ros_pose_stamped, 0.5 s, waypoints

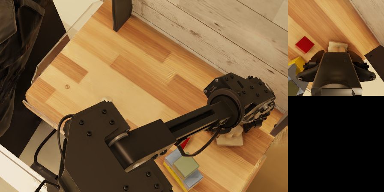R 319 -105 37, -2 1 -100, 73 -68 -2, 49. Camera 74 -109 767, 27 19 -94, 59 -81 0
pose: {position: {x: 0.3190, y: -0.1054, z: 0.0374}, orientation: {x: -0.916, y: -0.400, z: 0.007, w: 0.010}}
gripper: {position: 0.0486}

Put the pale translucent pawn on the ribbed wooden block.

pose: {position: {x: 0.3010, y: -0.0645, z: 0.0987}, orientation: {x: -0.917, y: -0.398, z: 0.006, w: 0.003}}
gripper: {position: 0.0442}
